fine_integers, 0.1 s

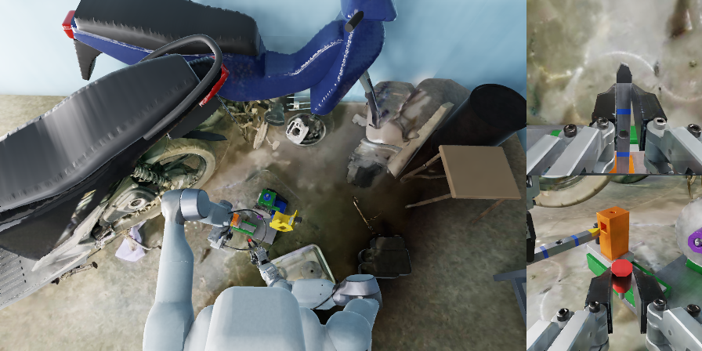R 400 55 141, 81 50 -31, 53 -85 0, 16. L 396 180 123, -13 5 -99, 35 94 0, 12. Camera 58 -6 1557, 44 0 -90, 2 -100 1
39990,5512,14080,-22191,-6389,-16128,1587,39551,17971,12263,-5279,-29545,-383,1182

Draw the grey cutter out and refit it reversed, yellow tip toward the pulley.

39965,5517,14068,-22207,-6391,-16120,0,39735,17976,12309,-5415,-29777,-335,0
